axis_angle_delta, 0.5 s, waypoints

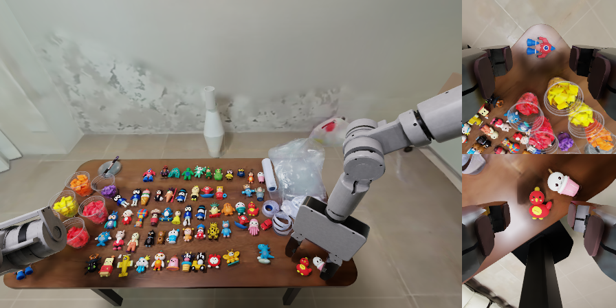R 341 -240 62, 0 0 -100, -62 -78 0, 101. L 357 703 134, -7 7 -99, 72 70 0, 100. Base. Camera 60 1 801, 73 0 -68, 0 -100 -1

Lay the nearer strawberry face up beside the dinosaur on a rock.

right position: 8.0 11.4 1.3; rotation: 0.07 -0.24 0.97 30.3
left position: 0.0 0.0 0.0; rotation: 0.98 0.15 0.10 0.1
base: 0.0 0.0 0.0
